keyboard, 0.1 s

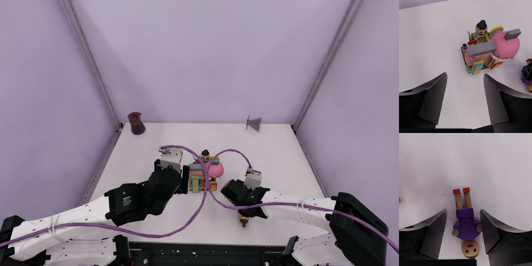R 196 767 356, 26 67 70, 94 -1 -34, 56. L -79 562 350, 25 34 91, 96 0 -27, 61. Camera 825, 0 71 70, 100 1 0

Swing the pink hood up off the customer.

R> d1 w1 q1 L> x1
